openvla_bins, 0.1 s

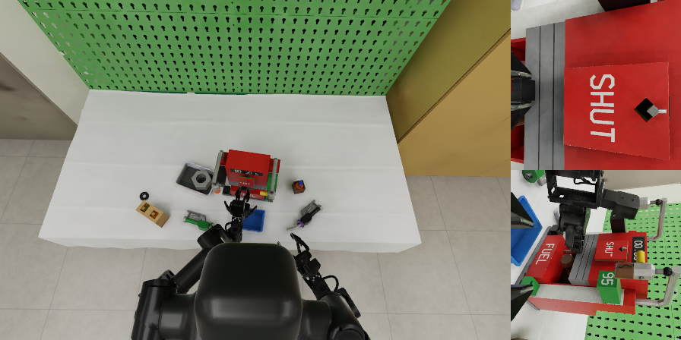R 119 276 1023, -52 -69 50, 85 -48 23, 54. L -53 95 1162, 14 -75 65, 99 14 -4, 22. Camera 1249, 2 -42 -91

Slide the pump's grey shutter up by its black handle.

128 128 128 128 128 128 129 128 124 119 128 128 128 36
